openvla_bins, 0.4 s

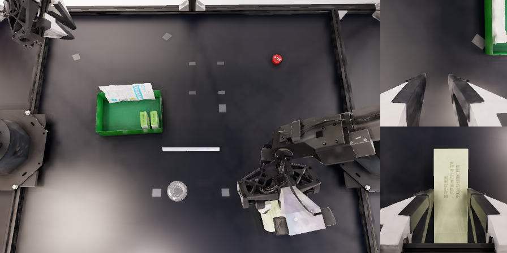R 180 178 595, 13 71 70, -98 20 -2, 31. L -264 -211 601, 43 25 87, 0 96 -27, 21. Camera 693, -1 -27 -96

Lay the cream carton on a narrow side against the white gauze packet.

98 101 111 130 135 171 89 128 128 128 128 128 128 92
